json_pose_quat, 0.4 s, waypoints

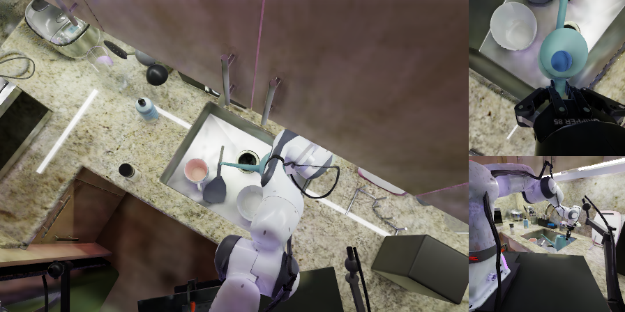R 603 -415 -11, 0 21 -98, 100 -7 -2, 26. Camera 344 -139 1372, 23 -3 -97, -17 -99 0
{"arm": {"position": [0.603, -0.415, -0.011], "rotation": [0.078, -0.729, -0.677, -0.070], "gripper": 0.026}}

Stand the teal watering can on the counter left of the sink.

{"arm": {"position": [0.604, -0.410, 0.038], "rotation": [0.073, -0.728, -0.678, -0.076], "gripper": 0.000}}
